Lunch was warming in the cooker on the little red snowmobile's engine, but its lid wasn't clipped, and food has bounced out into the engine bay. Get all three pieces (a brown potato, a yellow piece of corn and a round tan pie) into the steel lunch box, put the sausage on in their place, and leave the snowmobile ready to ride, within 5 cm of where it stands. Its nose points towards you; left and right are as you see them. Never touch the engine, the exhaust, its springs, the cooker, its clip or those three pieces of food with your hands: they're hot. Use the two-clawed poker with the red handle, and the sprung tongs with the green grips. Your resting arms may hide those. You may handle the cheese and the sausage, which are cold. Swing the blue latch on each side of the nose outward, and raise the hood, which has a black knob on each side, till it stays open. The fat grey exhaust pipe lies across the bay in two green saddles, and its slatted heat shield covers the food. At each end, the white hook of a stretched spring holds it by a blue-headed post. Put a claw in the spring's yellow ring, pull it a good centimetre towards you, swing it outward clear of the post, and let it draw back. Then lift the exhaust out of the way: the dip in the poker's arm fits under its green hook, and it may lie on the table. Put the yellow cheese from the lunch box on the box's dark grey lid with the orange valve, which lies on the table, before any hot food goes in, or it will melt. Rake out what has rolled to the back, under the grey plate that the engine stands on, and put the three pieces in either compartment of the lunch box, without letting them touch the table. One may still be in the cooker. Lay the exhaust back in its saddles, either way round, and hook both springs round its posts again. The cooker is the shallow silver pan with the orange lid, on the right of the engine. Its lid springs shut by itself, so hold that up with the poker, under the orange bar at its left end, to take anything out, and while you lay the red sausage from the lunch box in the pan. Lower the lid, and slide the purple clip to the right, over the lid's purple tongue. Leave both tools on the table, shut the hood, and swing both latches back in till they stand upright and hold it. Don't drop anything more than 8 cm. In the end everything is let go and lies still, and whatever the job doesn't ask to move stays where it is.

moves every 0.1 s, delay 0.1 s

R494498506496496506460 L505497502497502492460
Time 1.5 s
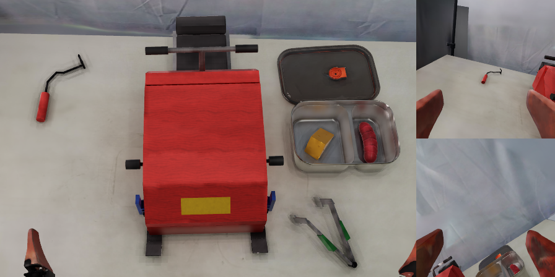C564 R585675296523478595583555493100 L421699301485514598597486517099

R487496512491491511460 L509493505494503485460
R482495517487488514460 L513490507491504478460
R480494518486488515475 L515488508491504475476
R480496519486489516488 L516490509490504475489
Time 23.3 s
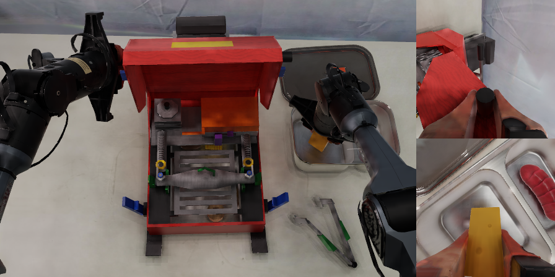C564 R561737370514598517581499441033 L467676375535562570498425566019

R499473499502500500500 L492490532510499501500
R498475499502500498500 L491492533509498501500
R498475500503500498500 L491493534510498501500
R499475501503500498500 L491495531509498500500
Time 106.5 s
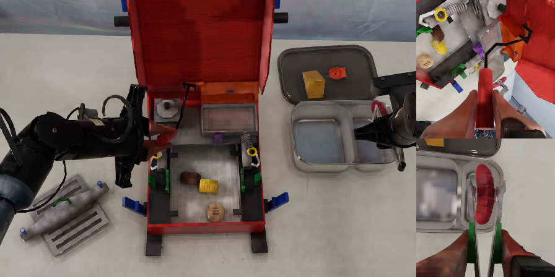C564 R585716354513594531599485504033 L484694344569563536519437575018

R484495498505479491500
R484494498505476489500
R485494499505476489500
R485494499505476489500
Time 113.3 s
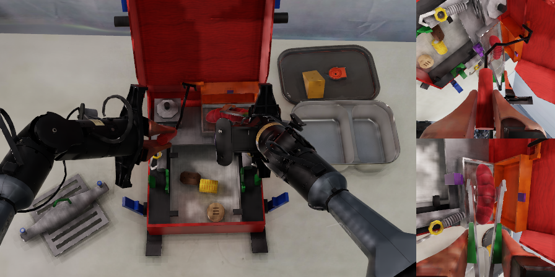C564 R522715360487574565501434575036 L484694344569563536519437575018

R501503500
R501502500
R500503499
R500503499
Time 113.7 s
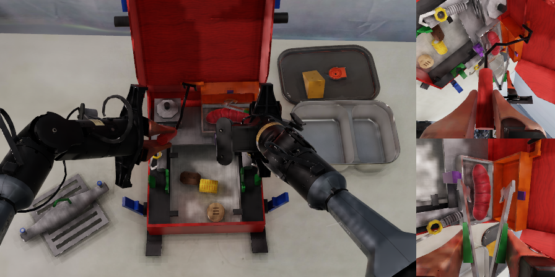C564 R523715361488574566502434575044 L484694344569563536519437575018

R496492496500499500500
R493481494500498501500
R496481487499499500500
R499483481
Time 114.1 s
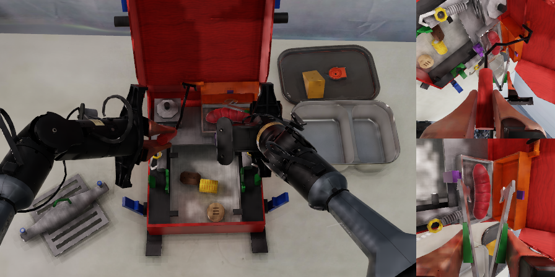C564 R523713360487574566501434575044 L484694344569563536519437575018

R504486475
R510490470500499500500
R520495470
R525497473499500500500
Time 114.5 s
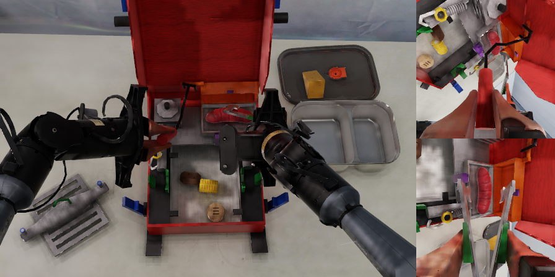C564 R524709353486574566501434575044 L484694344569563536519437575018

R525498479
R517498487
R513498488
R511498489
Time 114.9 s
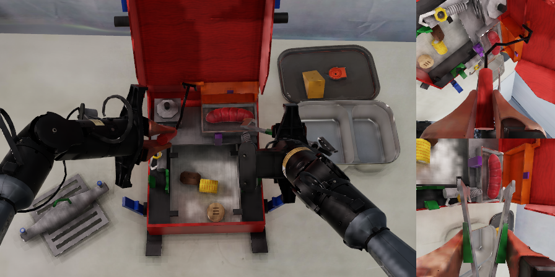C564 R532708346487574565501434575044 L484694344569563536519437575018

R511498489
R510499490
R508499491
R507499492
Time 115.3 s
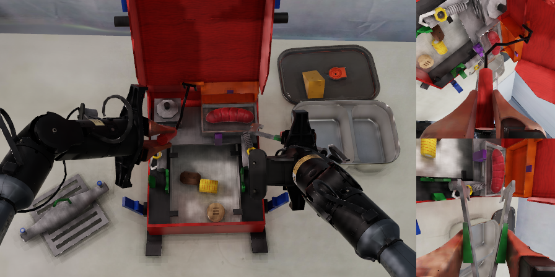C564 R535708343487574566501434575044 L484694344569563536519437575018

R507499493
R507499493
R504499495
R502499496
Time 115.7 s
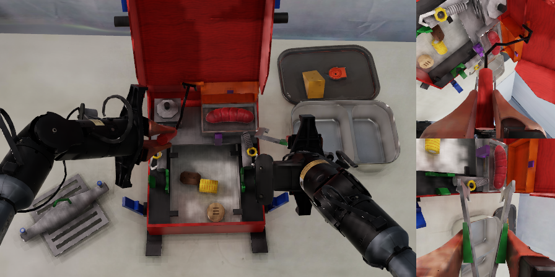C564 R537707341486574566501434575044 L484694344569563536519437575018

R499499498
R498500498500500499500
R498500498
R498500498
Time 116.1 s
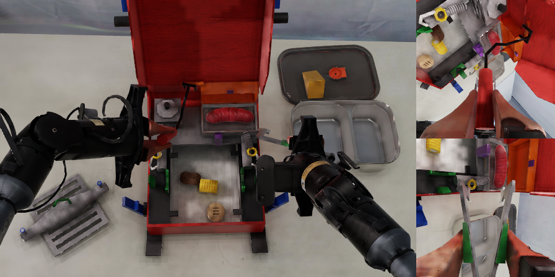C564 R538707341487574566501434575044 L484694344569563536519437575018

hold
R499500498
hold
hold
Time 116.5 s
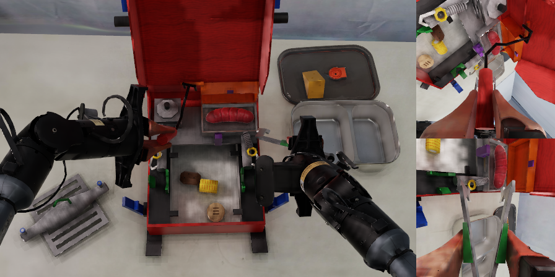C564 R537707340487574566501434575044 L484694344569563536519437575018

hold
hold
R503500496496505505500 L501503489499501500490
R506500493493511510500 L502507478
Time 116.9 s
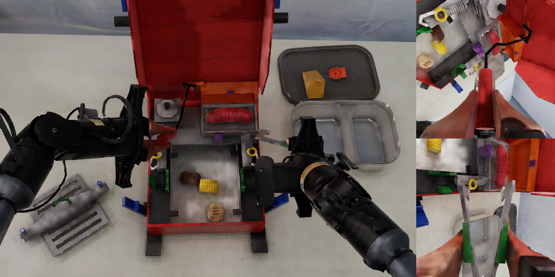C564 R537708340487575565501434575044 L485695344569563536519437575018

R508503488490515514500 L503511471
R511506486489518515500 L502512471
R511506486489518515500 L501514476
R512507486489518514500 L501518480
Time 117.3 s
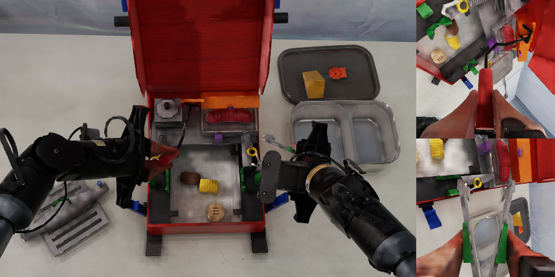C564 R539708337487579560520442579044 L485699336569564533520439576018

R511507486489518514500 L501523485501500500490
R511507487489518515500 L500528488
R510507487489518515500 L499528492500500500490
R510506487489517514500 L499528495
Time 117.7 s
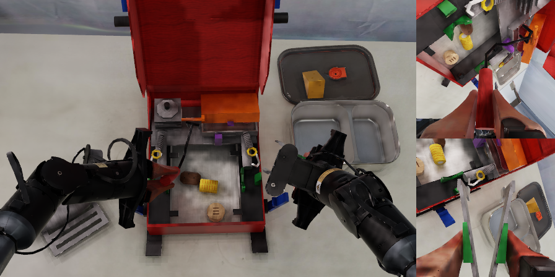C564 R542710332485583554545457578044 L485708330570564533520438576018

R510506487489517514500 L498525500
R510506487490517514500 L496523503500498500490
R509506487490517515500 L496515503
R509506487489517515500 L497508502
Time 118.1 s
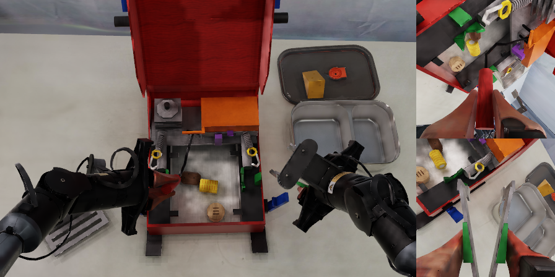C564 R544710329483586549562471573044 L485714330570563533520438576018

R509505487489517515500 L500502491501500500490
R508505487489517514500 L502499480
R507505488491516513500 L505493480499499501490
R506505489492514512500 L509486485498497501490
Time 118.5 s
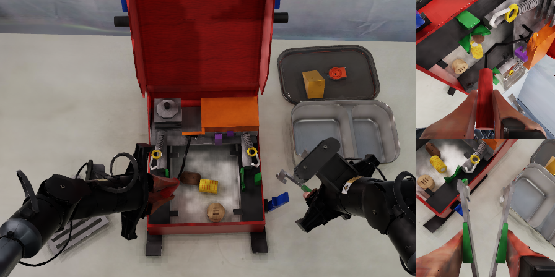C564 R547711326479588543577488562044 L485715328569563535519438576018

R505504491493511509500 L512484494493493501490
R504503493494508507500 L515483501490491502490
R502502495496505505500 L516481504489490502490
R501502497498503504500 L514483503490491502490
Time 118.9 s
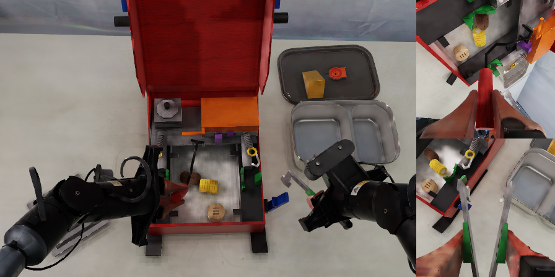C564 R548712323476588540584499554044 L490710326566567533515444582018

R500502497499502502500 L511489501491493502490
R501501499 L509493499491495502490
R502501502500501500500 L507495499492496502490
R502501502501500499500 L505497498493497502490
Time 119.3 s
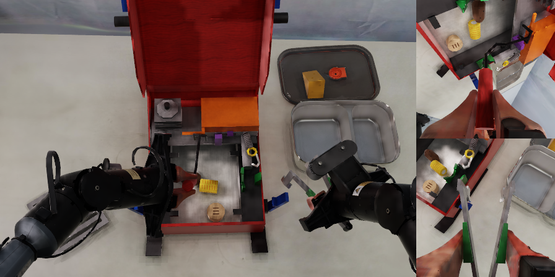C564 R548712323475588540585500552044 L494705327562571534508451587018

R502501502 L505498498494497502490
R502500502 L504497499495497501490
R501500502 L505497500495497501490
R501500502 L503499499496498501490
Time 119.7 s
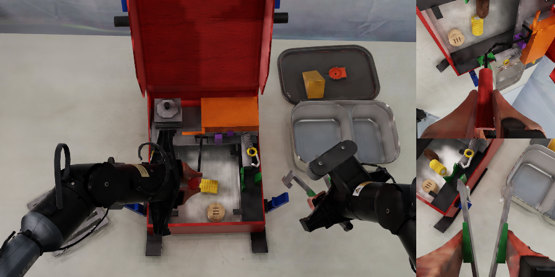C564 R548712323475588540585500553044 L496703328561573532505456590018

R501500502 L501501498498499502490
R501500502 L499501499499500501490
R501500502 L498500500500500500490
R501500502 L498500500
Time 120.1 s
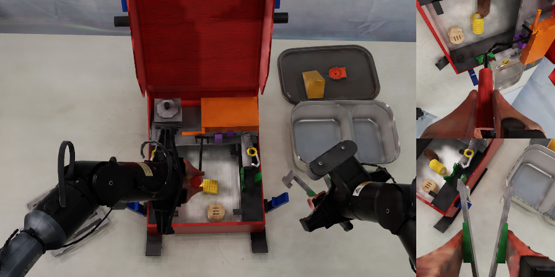C564 R548712323475588540585500553044 L497703328560573532504458591018

hold
hold
L498501500
L498501500
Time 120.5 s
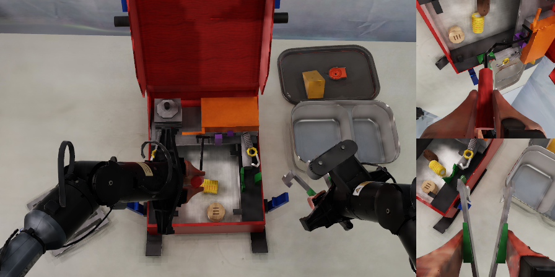C564 R549712323476588541585500552044 L497703328560573532504457590018

hold
L498501500
L498501500
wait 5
L503503501500500501490
L506504504500500502490
L505504504
